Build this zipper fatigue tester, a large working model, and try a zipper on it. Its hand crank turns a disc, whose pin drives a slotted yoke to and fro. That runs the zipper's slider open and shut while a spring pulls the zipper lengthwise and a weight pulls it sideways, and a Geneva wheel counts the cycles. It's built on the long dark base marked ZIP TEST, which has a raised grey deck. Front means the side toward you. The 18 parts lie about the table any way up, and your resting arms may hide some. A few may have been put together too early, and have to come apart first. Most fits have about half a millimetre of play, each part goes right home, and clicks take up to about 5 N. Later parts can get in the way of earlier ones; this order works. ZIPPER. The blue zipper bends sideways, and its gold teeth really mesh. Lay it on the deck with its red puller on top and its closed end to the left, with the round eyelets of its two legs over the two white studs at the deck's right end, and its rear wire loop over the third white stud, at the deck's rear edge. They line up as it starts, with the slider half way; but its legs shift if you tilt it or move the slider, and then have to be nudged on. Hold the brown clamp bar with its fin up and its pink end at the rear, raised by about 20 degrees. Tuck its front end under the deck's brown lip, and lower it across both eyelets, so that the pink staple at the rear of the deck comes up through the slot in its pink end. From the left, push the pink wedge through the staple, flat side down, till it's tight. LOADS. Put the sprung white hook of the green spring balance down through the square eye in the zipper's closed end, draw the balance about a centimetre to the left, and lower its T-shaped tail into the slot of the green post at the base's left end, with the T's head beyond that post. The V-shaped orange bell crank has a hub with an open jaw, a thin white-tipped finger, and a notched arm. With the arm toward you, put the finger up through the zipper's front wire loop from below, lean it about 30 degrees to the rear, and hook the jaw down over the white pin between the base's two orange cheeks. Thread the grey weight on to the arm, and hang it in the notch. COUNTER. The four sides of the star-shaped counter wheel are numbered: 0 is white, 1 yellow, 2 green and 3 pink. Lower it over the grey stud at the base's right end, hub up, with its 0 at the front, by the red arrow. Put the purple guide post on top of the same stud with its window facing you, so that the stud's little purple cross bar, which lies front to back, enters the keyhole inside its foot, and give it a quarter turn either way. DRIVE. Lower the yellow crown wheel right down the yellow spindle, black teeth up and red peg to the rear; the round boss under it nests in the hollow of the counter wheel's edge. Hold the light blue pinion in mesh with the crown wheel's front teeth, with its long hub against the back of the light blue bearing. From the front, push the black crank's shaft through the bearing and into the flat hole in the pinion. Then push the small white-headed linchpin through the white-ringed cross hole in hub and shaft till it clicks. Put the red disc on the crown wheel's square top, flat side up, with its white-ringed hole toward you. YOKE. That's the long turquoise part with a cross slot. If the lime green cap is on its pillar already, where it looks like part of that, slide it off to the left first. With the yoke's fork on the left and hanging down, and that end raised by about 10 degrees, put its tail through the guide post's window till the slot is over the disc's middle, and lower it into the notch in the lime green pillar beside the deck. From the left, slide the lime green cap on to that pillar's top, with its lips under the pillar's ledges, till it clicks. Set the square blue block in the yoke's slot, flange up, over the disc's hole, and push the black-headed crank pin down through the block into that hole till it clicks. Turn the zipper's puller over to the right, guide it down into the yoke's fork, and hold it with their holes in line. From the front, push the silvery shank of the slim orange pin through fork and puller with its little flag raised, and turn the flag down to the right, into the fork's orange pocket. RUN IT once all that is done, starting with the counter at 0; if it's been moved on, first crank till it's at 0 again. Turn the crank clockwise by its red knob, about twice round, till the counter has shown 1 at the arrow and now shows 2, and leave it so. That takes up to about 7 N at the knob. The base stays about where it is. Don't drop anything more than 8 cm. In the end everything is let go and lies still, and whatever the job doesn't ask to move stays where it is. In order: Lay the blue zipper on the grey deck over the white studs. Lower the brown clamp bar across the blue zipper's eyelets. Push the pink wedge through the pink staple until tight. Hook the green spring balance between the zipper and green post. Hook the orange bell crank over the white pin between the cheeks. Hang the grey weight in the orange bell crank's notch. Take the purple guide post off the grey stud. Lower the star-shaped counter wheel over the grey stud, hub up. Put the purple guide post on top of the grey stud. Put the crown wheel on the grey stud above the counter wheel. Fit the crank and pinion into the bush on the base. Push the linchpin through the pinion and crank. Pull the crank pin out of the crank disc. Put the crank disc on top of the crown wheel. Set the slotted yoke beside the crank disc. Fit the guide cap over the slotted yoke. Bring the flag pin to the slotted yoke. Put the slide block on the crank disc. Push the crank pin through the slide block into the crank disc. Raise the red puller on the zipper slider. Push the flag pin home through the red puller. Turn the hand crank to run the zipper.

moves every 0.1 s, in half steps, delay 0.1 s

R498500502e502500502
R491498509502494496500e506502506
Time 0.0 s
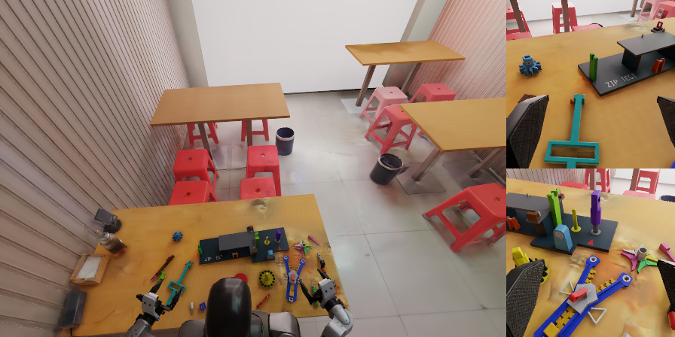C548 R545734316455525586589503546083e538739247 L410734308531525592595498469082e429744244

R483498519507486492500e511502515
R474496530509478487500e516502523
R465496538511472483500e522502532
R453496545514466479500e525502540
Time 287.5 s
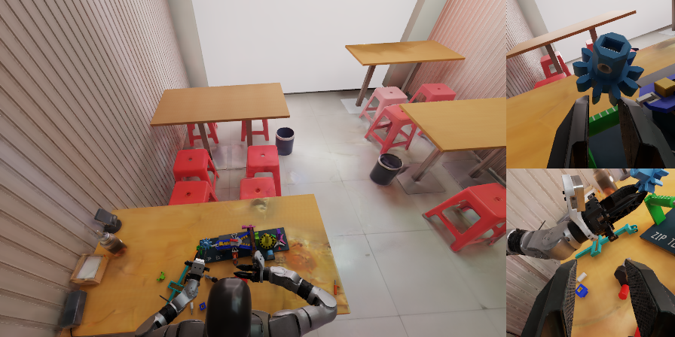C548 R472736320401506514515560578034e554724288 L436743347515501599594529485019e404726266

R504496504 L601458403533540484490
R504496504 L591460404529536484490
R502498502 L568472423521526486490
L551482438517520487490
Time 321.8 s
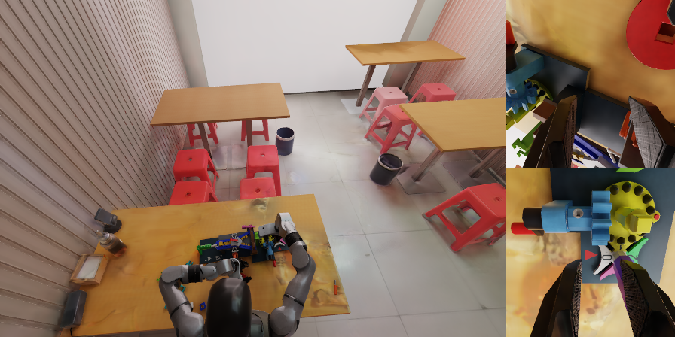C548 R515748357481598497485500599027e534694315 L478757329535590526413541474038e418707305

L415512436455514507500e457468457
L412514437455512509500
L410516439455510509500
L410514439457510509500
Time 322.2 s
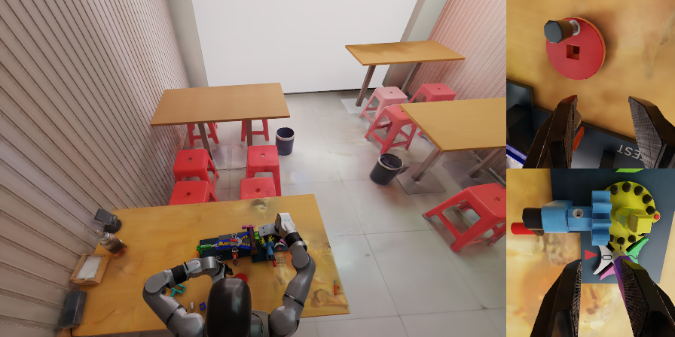C548 R515748357481598497485500599027e534694315 L461758319529596502408529472038e409702296

L406514441455508509500
L404512439455506509500
L402510441455506509500
L400510440455506507500
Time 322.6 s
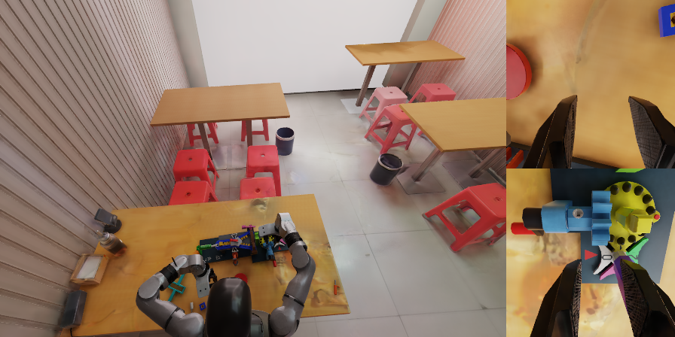C548 R515748357481598497485500599027e534694315 L444760311521595479405515472038e406701292

L408510445457506507500
L413508449462504505500
L439506461472502504500
L456504469478500500500
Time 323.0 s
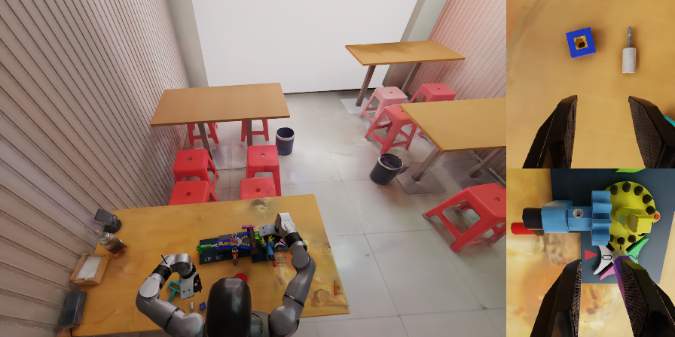C548 R515748357481598497485500599027e534694315 L427762303514590458403503474038e406702291

L479502480486498499500
L495502486492498497500e504496506
L503502490494498498500
L501504490
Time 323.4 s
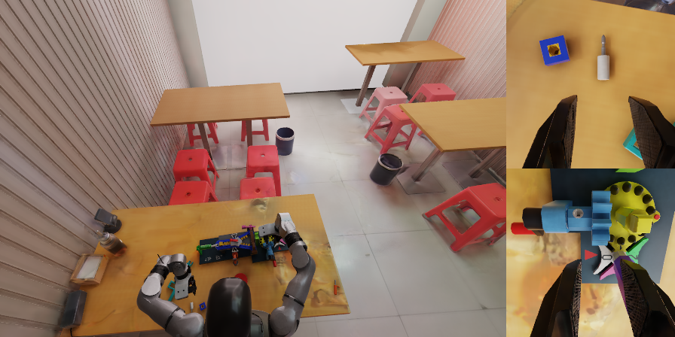C548 R515748357481598497485500599027e534694315 L423762301513588453403501475038e406703292

L501504488494498500500
L501502492
L500502494
hold
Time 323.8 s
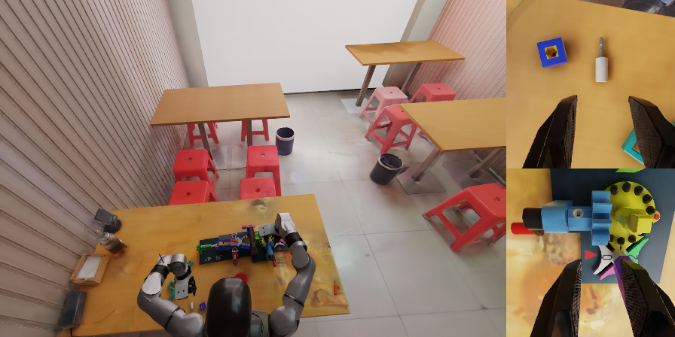C548 R515748357481598497485500599027e534694315 L423762300512587452403500475038e407702293

hold
hold
hold
hold
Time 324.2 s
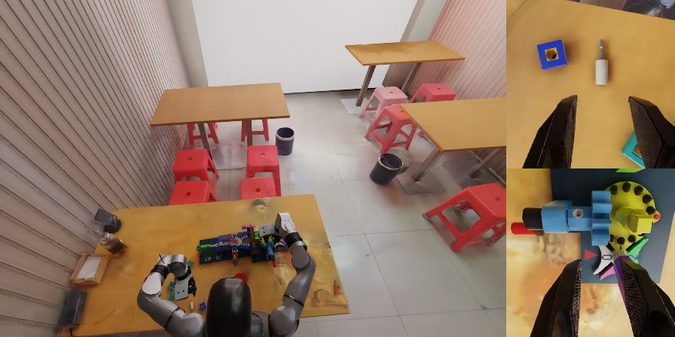C548 R515748357481598497485500599027e534694315 L423762300513586451403500475038e407703292

L500514494500498498487
L501526488500498496487
L499536484502500500493
L501538486
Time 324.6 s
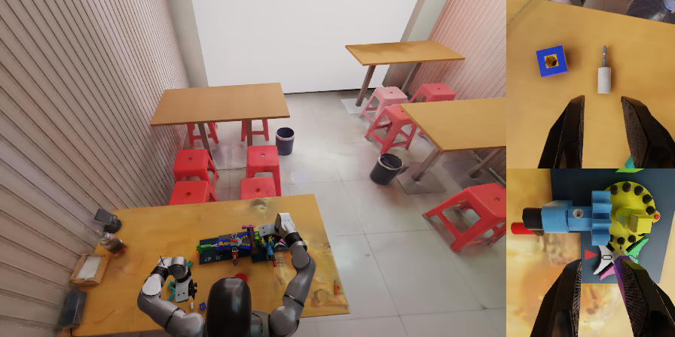C548 R515748357481598497485500599027e534694315 L424765298516585450404502473026e406704292

L501536488
L501532490
L500520496
L500510500
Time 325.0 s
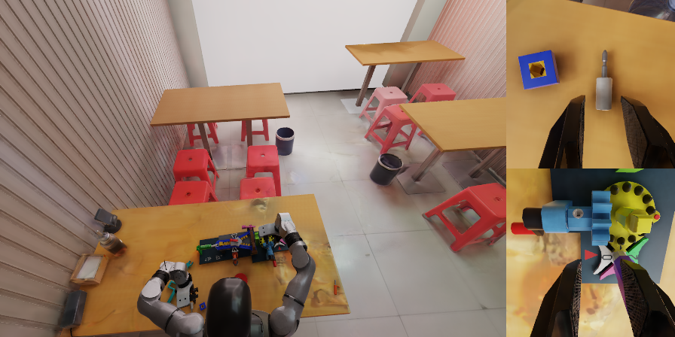C548 R515748357481598497485500599027e534694315 L424771295516586451404501472026e405707290

L500504504
hold
L498502502502502502475
L498502502502502500475
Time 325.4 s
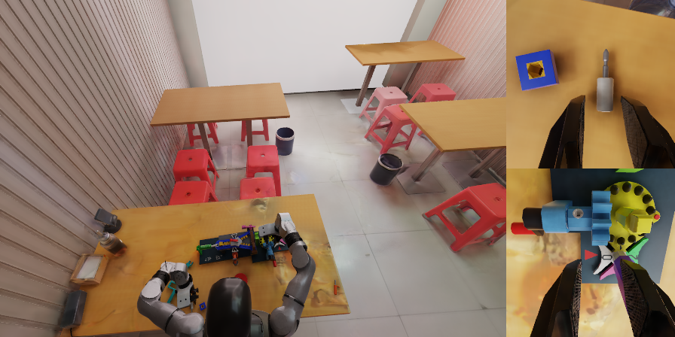C548 R515748357481598497485500599027e534694315 L424772295515586452404501472019e405707290

L500502500500502500489
L500502500500500500490
L500502498500500500490
L500494498
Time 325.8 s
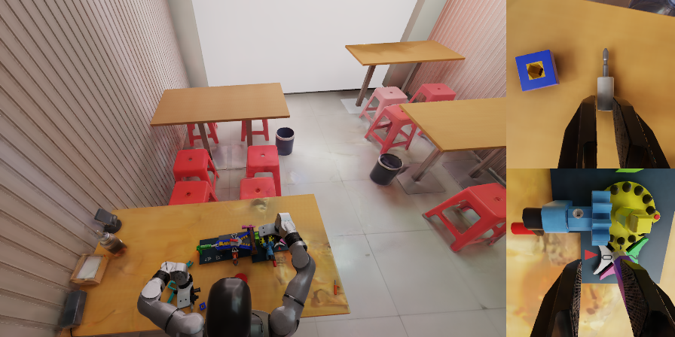C548 R515748357481598497485500599027e534694315 L424772295515587452404502473011e405707290

L500486500
L498470500
L500456500
L502458498
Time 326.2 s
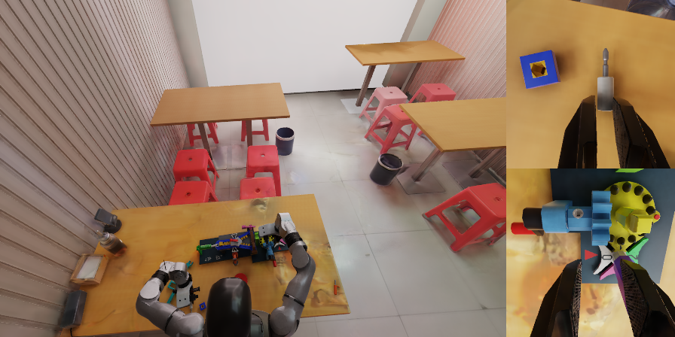C548 R515748357481598497485500599027e534694315 L424769295514587453404501473011e405705289

L504464496
L504478496
L502488498
L500496498
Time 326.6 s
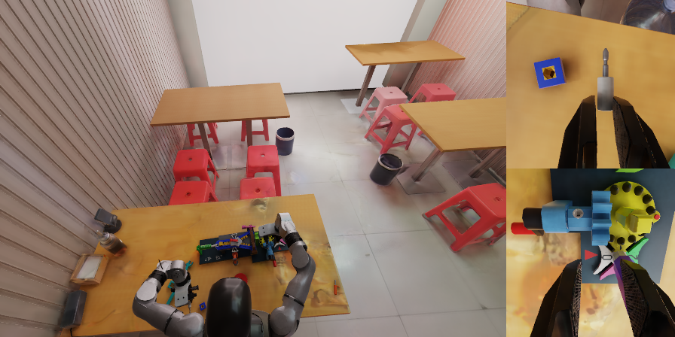C548 R515748357481598497485500599027e534694315 L424764295515587452404501473011e404702288

hold
hold
hold
hold
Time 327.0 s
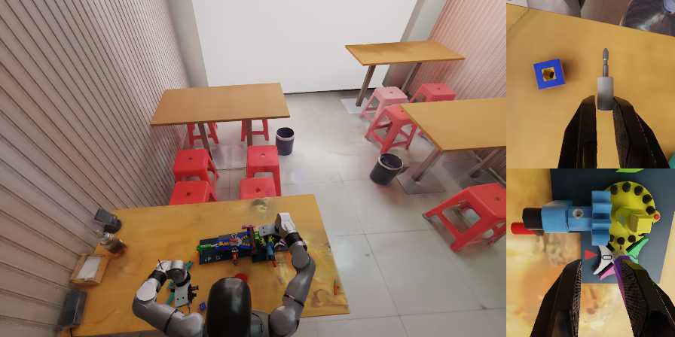C548 R515748357481598497485500599027e534694315 L424764295515587452404501473011e404702288

hold
hold
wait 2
R504482500503508516500 L502480502504504506490
R508464501506514531500 L502460502507508513490
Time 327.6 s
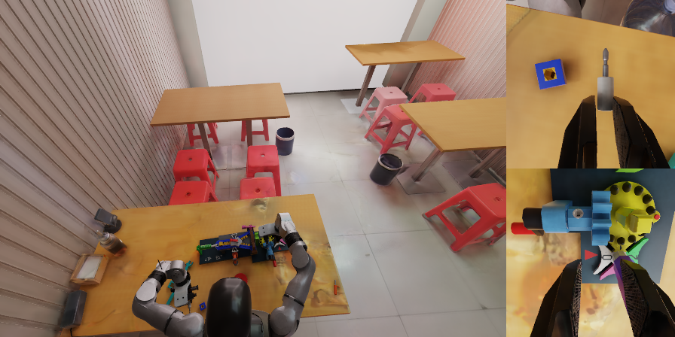C548 R516747357480598497485500599027e535694314 L424763295514587453404501473011e404701288

R508460499508524555500 L505460534520518532490
R504466500511528569500 L509472563531528546490
R504472502512532579500 L519482600546532554490
R500470506516532581500 L525486622558532554490e545470566
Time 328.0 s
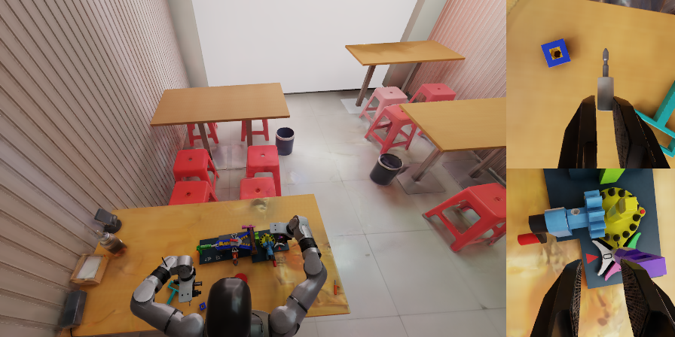C548 R520744356452587506504495600027e544696309 L425757303492593465402486484011e406696290

R501472510518534584500 L544480636567530545490e557466568
R505470512518536584500 L552478634569528537490
R507470517520534578500 L571476622568524523490
R513470517521532570500 L589464621573524511490
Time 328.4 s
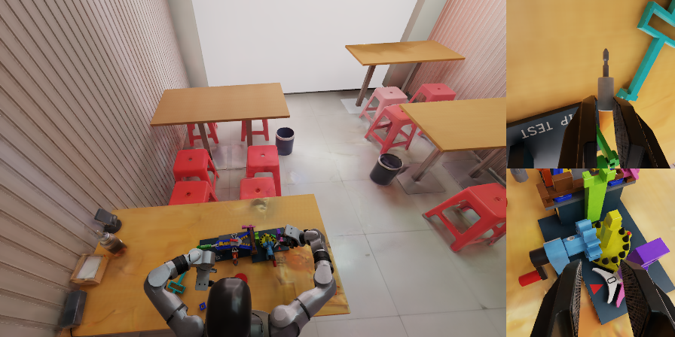C548 R521744356420556524527498596027e551704302 L434754325464593506407464495011e416691301

R513478517518526553500 L608454610574524499490e571474541
R509486513513520539500 L619450601573524493490e578472536
R507488511510510523500 L628454580567522483490
R506490506505506510500 L634458564562520475490
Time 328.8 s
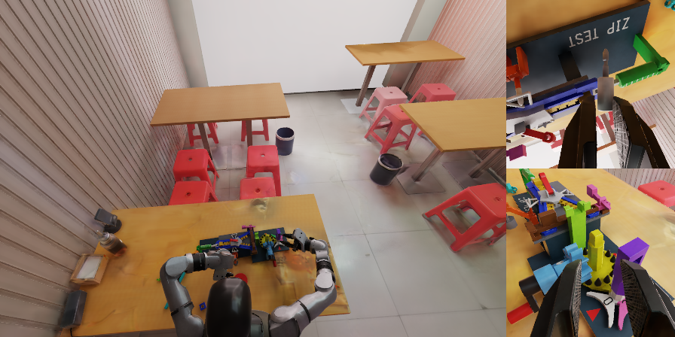C548 R522744357413528539541502591027e553711299 L453747342468582548406465496011e428688309

R506490504 L647450549559520462490
R506494500 L654448535556520454490e577500516
R504496500 L655452515548514441490e577504512
R504496500 L654456503545512433490
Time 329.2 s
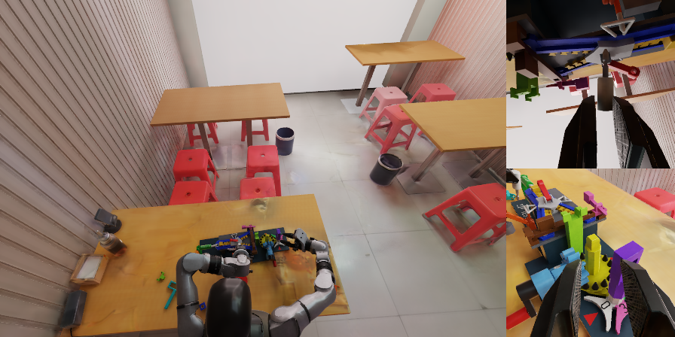C548 R522743358412525541542501591027e553712299 L478741349490567574401486499011e441691313

R504498500 L633470496534500420490
L615478494527492412490
L568504509514480417490
L534524523508474424490e526572498
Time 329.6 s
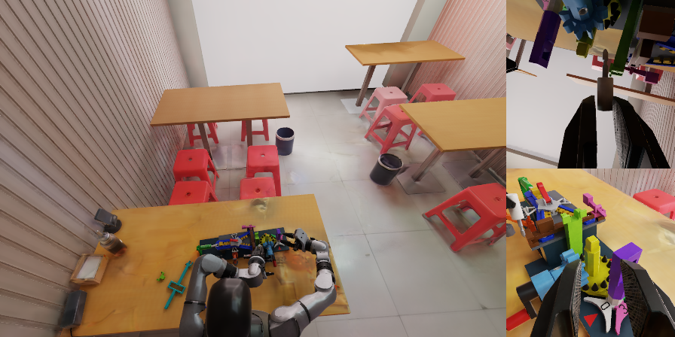C548 R522742358412525541543501590027e553712299 L500741347515554583405530498011e452699314

L510528533504478450490e510554495
L504524530504486470490
L503522520503494486490
L509518509505500492490
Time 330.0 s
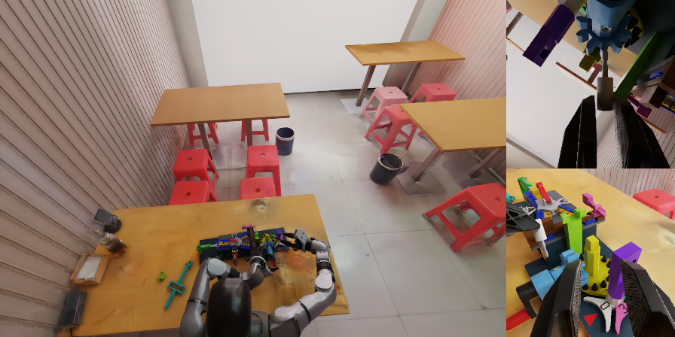C548 R522742358412525541543501590027e553712299 L501748351517550585417554485011e454709314

L512506503506504494490
L512498501504504494490
L512490501504504496490
L512488501504502496490
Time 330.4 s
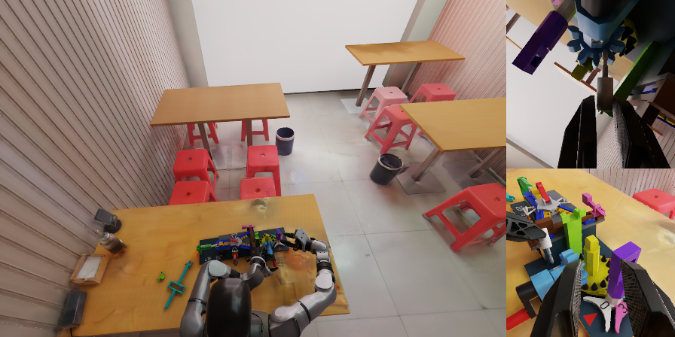C548 R523742358413525542543501590027e553712299 L501751352517549585418555485011e454712313

L510490501504502496490
L512488499504502496490
L510490499504504496490
L508490501
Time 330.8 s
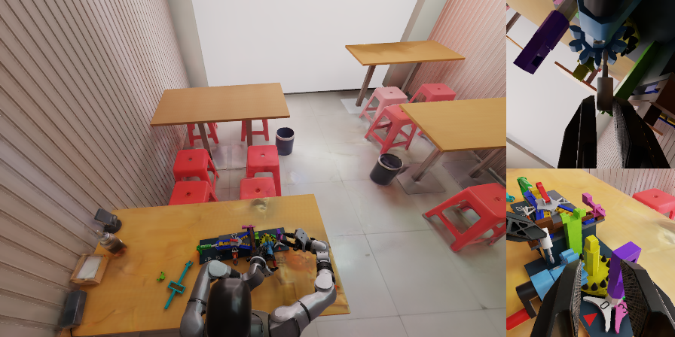C548 R523742358413525542543501590027e553712299 L502750352518549585418555486011e454712313

L504494500
hold
hold
hold
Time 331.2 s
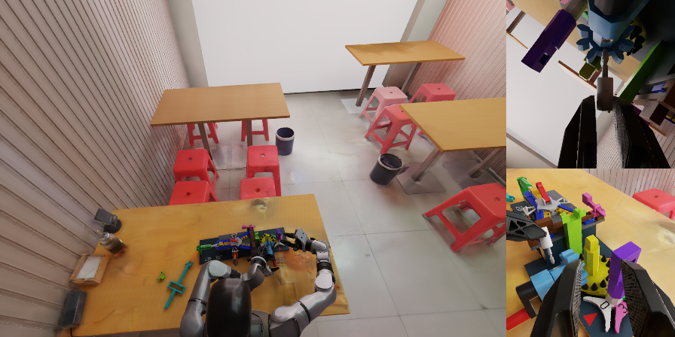C548 R523742358413525542543501590027e553712299 L502749352519548586418556487011e454712313

hold
L500500500502498500490
L500502500504496500490
L500506496506496500490
L500508496506496500490
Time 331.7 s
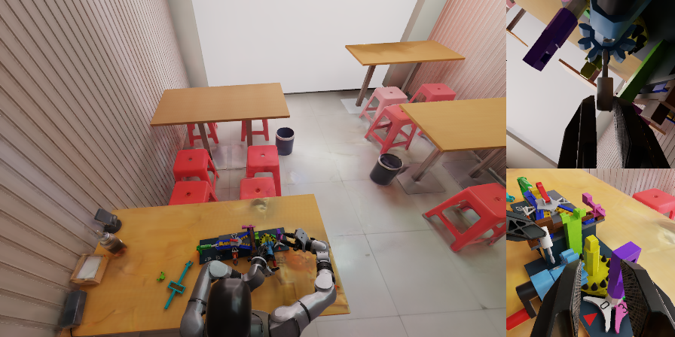C548 R523742358413525542543501590027e553712299 L503749352519546587419557488011e455713313

L498510496506496500490
L498510498
L498508498
L498506498
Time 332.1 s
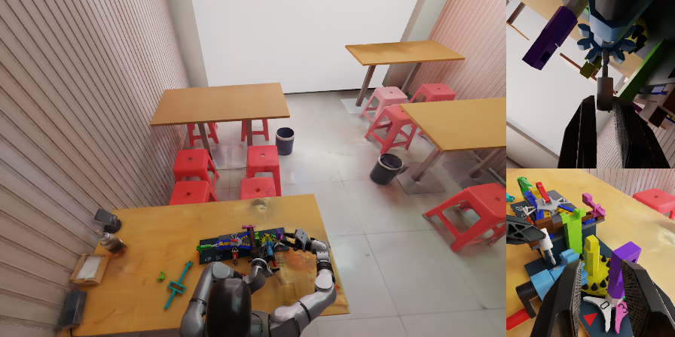C548 R523742358413525542543501590027e553712299 L503750352517543589419557488011e457714312

L500506496
L500506496
L502508496
L504508496
L504508498
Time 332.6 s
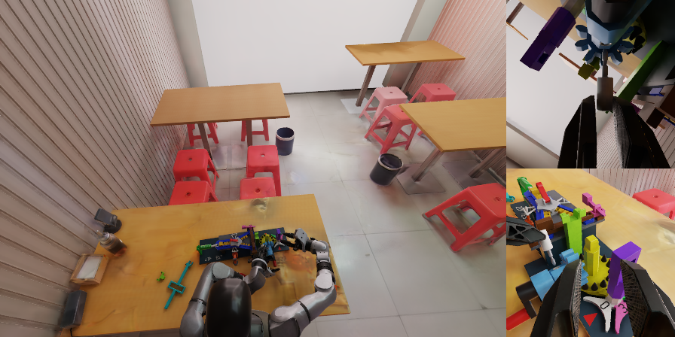C548 R523742358413525542543501590027e553712299 L503750351517543589419557488011e457714312

L502508500
L504508500
L504508500
L504510500
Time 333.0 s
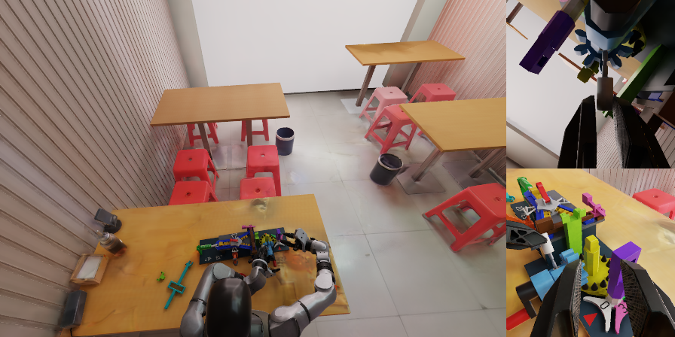C548 R523742358413525542543501590027e553712299 L503751351517543589419557488011e457715312

L506512498
L506512500
L506512500
L502510498
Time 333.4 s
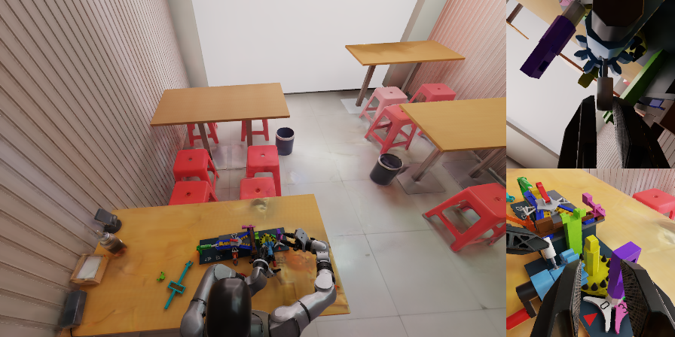C548 R523742358412525542543501590027e553712299 L504752352517542589419557488011e458717311

L500506498
L500504498
L500504498
L500504498
L500504498
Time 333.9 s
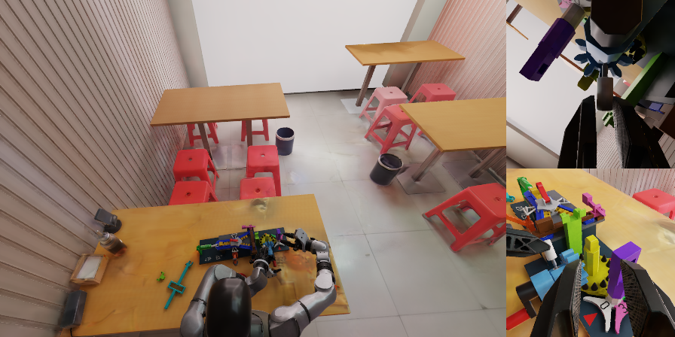C548 R523742358412525542543501590027e553712299 L504753352517542589419557488011e458717311

hold
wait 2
L502506500
L504510500
L506512500
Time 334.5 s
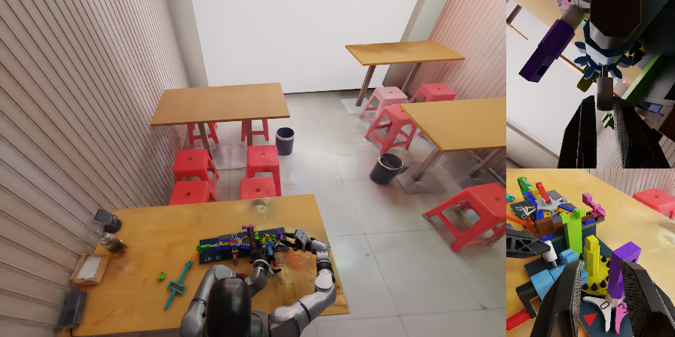C548 R523742358412525542543501590027e553712299 L504753352517543589419557488011e459717311

L506512500
L506512500
L506512500
L506512498
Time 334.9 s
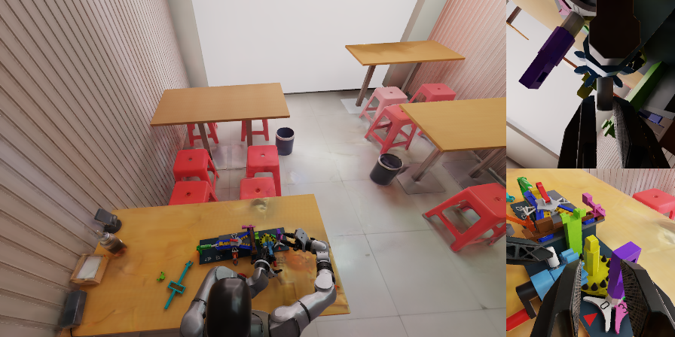C548 R523742358412525542543501590027e553712299 L506755352517542589419557488011e460719310

L504510494498500504490
L502510494
L503512490496504506490
L503514490494504506490
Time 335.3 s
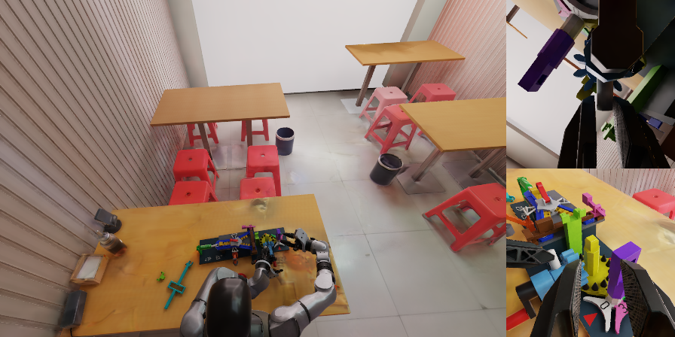C548 R523742358412525542543501590027e553712299 L506756352516542589419558487011e460720309

L503516490494504506490
L501514492496504506490
L501514492496504506490
L501514492496504506490
L501514492496502506490
L501514492496502506490
L501514492496502506490
L501514492496504506490
L501514492496504506490
L502504498498502502490
L502492502502500498490
L502494502
L502496502
L502496502500500500520
L504496500500500500520
L502496500500500498514
L502496502
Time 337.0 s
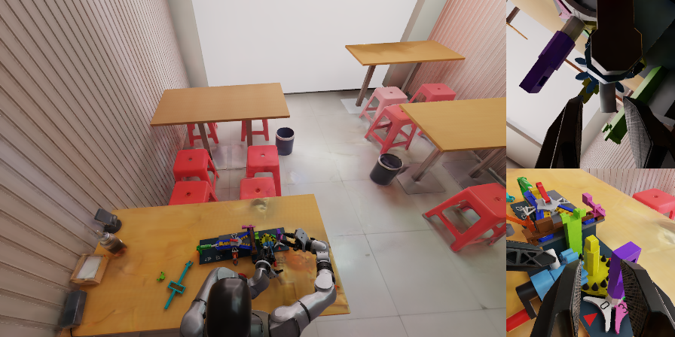C548 R523742358412525542543501590027e553712299 L506756352516542589419557488029e461720309

L500496502
L500496504
hold
L498492498500502500500
L499486492496504500500
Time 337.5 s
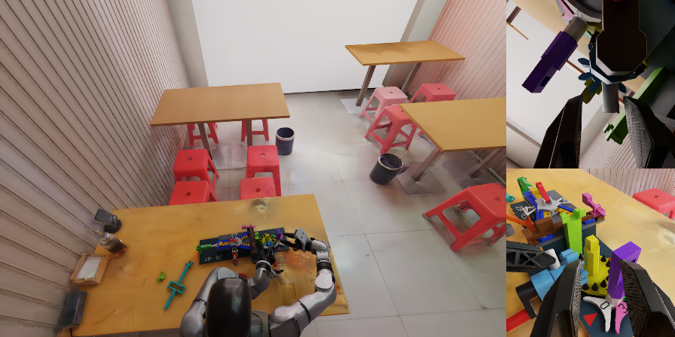C548 R523742358412525542543501590027e553712299 L507755352517542589420558488029e460719309

L497472482492508499500
L498464474488510497500
L498464472486510497500
L500468470486510497500
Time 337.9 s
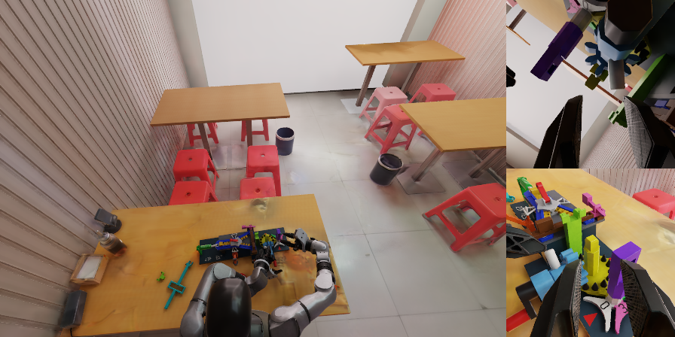C548 R523742358412525542543501590027e553712299 L506750350520546587419558488029e458714312

L501482480492506499500
L503494488494504500500
L500500496
hold
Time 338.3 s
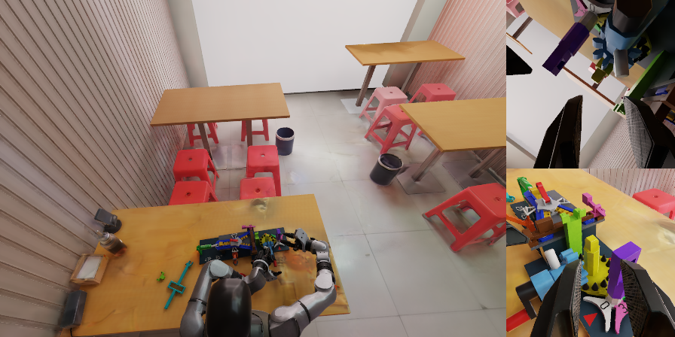C548 R523742358412525542543501590027e553712299 L506747347524549584419558489029e456711313

hold
hold
hold
L491494491489498489507
L481490483480494478507
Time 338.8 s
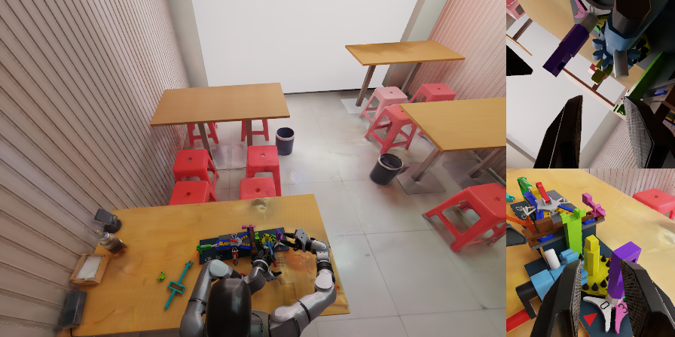C548 R523742358412525542543501590027e553712299 L505747346524550583420558488031e454711313

L468490466463492459500
L463494453450492448500
R496500478494494500540 L462494449444492440500
R493500455490488499540 L470490446446494438500
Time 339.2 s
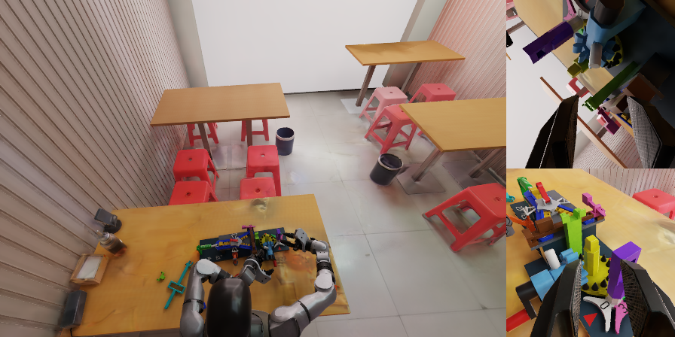C548 R523742358412525541543502590034e553712298 L497747342531563571437570466036e442714313

R463514427480476497540 L474488448450496440500
R432530411472466496521 L475484452456496445500
R413536399472462494508 L477484458460496449500
R409536395479462492500 L479484460463496451500
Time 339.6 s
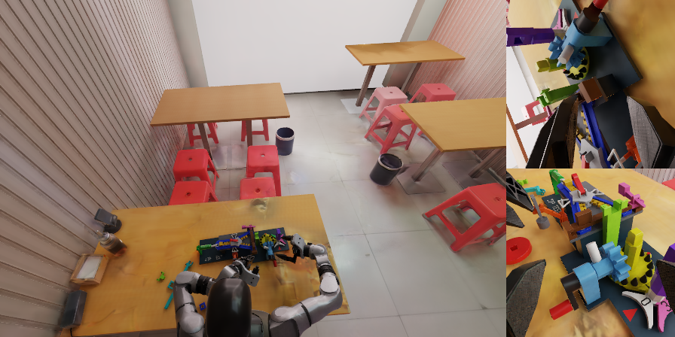C548 R516744346408530526531512594081e556708295 L490748334549569553465571439036e426724304

R406530393491462489500 L479486462463498453500
R402528390499462488500 L479488464465498453500
R399536402511466489500 L475488464463496451500
R400546416519472489500 L473490462462496451500
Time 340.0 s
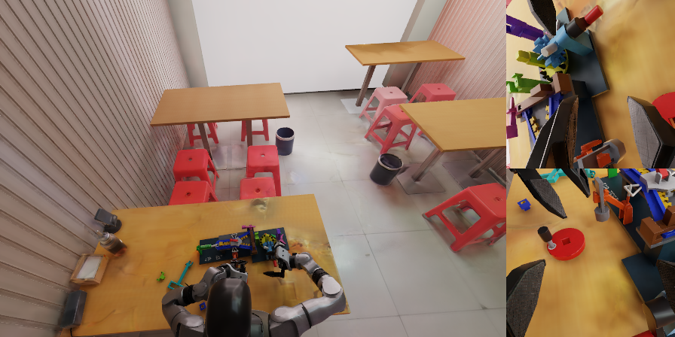C548 R500750328407537505512515598081e557706293 L484748327566565539488560421036e416732289

R414568444521482492500 L469494462458494447500
R431584463519488493500 L465498459454494442500
R457576481512494497500 L459506457452492440500
R477558492508498497500e482552503 L457512455450494438500
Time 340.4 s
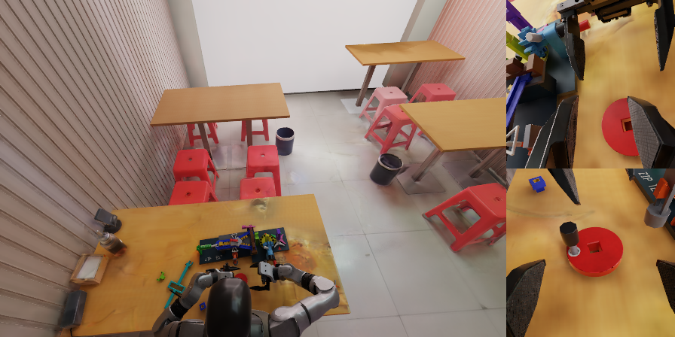C548 R486762319409540499502505600081e554713296 L476750321582551527510534407036e413737272

R492532497 L465520461456494443500
R494510500 L470526466462496449500e509506455
R498498502 L484528475476498468500e508504475
R496498496 L493526481485500481500
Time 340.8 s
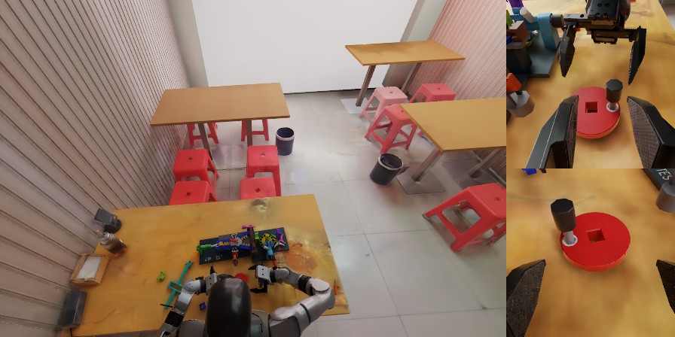C548 R484767319409542501502503600081e552718296 L469756316593530522522505403036e414739260

R496498496 L503516484493502489500
R496498494 L507506484495504492500
R496498496 L509500485496504494500
R496498496 L509498487496504494500
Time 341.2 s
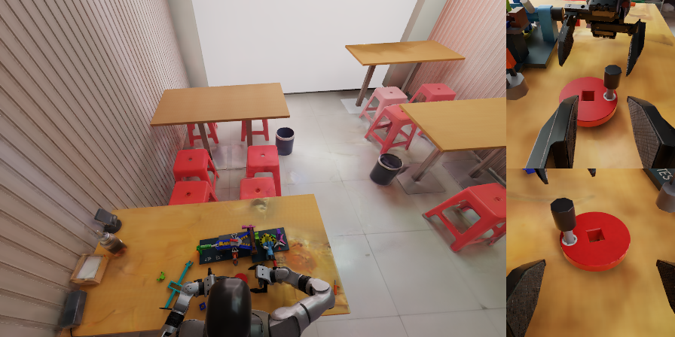C548 R484767319409542501502502600081e552718296 L468759315594527522523501403036e415740259

R496498496 L509498487496504496500
L509498487496504496500
L507498488
L504498494
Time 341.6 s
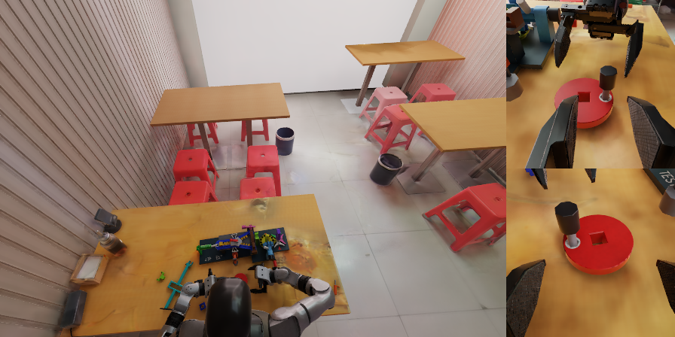C548 R484767319409542500501502600081e552719296 L468759314594526521522500402036e415740259

L502498496
hold
hold
hold
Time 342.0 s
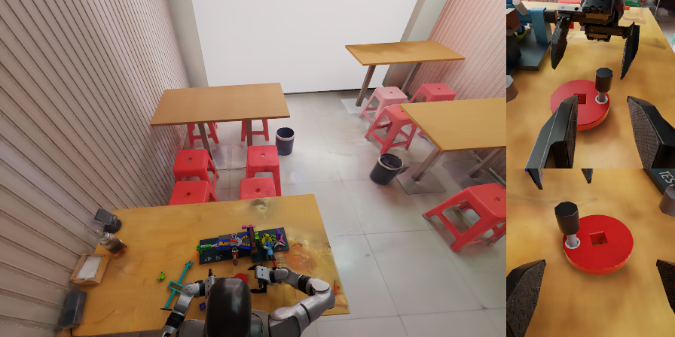C548 R484767319409542500501502600081e552719296 L469759313595525520521499402036e415740259

hold
R490508501500500502500 L510504501500502500493
R480514501 L520508501502502502493
R472518504 L534512506
R468520504 L539516509
R468522504 L539514509
